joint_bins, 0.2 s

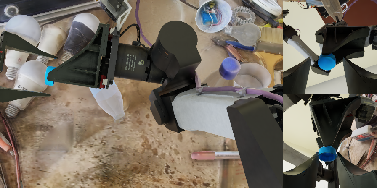R joints 22 105 49 65 -61 68, 311 74 206, 12 99 7, 51 0 -86, 30. L joints 6 105 78 -71 67 -48, 311 95 200, 4 -92 -38, 85 -17 50, 58. Camera -12 8 703, 49 -12 -86, -6 -99 10

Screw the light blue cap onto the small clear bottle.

128 128 128 128 128 128 0 128 128 128 128 128 128 169
